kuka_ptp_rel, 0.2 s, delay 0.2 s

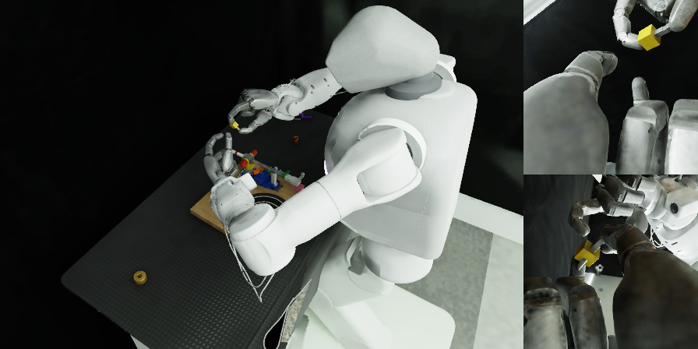R joints 83 -42 -10 92 -102 -41 10, 474 41 318, 24 85 -47, -63 -23 -74, 31, tips -43 -77 197, -40 -116 196, -21 -77 97, -3 -80 91, 17 -87 79. L joints 66 -52 -4 91 3 6 35, 478 102 321, 13 -85 51, 80 -21 -56, 28, tips -44 82 195, -42 116 194, -20 80 101, 0 82 92, 19 85 84. Camera -75 837 1086, 35 -61 -71, -86 -51 1

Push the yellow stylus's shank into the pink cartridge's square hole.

R: PTP_REL {A1 -0.09, A2 0.05, A3 0.05, A4 -0.08, A5 0.06, A6 -0.09, A7 0.16}
R: GRIP(0.0)
L: GRIP(31.1)
